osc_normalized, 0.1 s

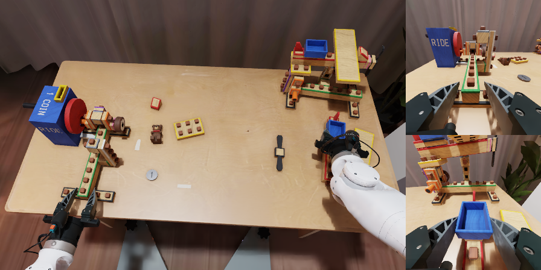R 551 -444 59, 86 -16 -49, -19 -98 0, 51. L 307 318 41, 96 -1 -26, -1 -100 0, 49. Camera 105 -46 829, 47 3 -88, 7 -100 0

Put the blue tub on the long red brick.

[-0.002, 0.002, 0.018, 0.000, 0.000, 0.000, 0.74, 0.000, 0.000, 0.000, 0.000, 0.000, 0.000, -0.23]
